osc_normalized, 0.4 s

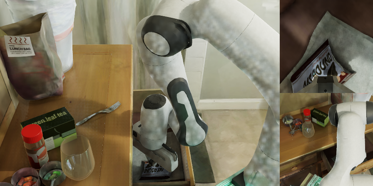R 348 149 -201, 1 0 -100, 98 19 1, 0. Camera -307 657 757, 65 -45 -61, -57 -82 0

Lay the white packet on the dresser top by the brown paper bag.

[0.006, 0.000, -0.068, -0.001, 0.004, 0.001, 1.00]
